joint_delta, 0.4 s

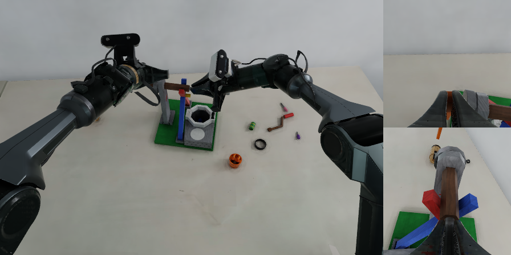R joints 14 130 -103 68 55 -106, 493 -12 183, 24 85 -47, 97 -20 14, 10. L joints -17 106 -83 28 24 -42, 500 132 245, 79 -10 -61, -8 -99 6, 7. Camera -2 27 714, 56 -3 -83, -5 -100 0

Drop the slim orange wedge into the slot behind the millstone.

R500500500500500500490 L485512520673412399493
